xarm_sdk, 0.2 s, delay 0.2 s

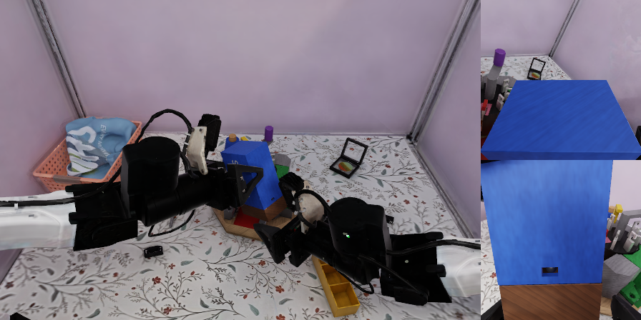R 214 -45 210, 70 66 -28, 69 -73 2, 84. L 245 14 295, 62 -76 -19, -64 -63 44, 71. Camera -171 12 679, 76 2 -65, 2 -100 0
right.set_servo_cartesian([213.7, -45.0, 209.8, 176.6, -73.8, 46.6])
right.set_gripper_position(756)
left.set_servo_cartesian([245.2, 14.2, 294.7, 113.4, -61.4, 18.3])
left.set_gripper_position(642)

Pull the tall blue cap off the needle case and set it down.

right.set_servo_cartesian([215.1, -37.1, 229.6, 178.0, -76.6, 45.7])
right.set_gripper_position(763)
left.set_servo_cartesian([245.3, 14.2, 294.9, 113.3, -61.4, 18.4])
left.set_gripper_position(274)
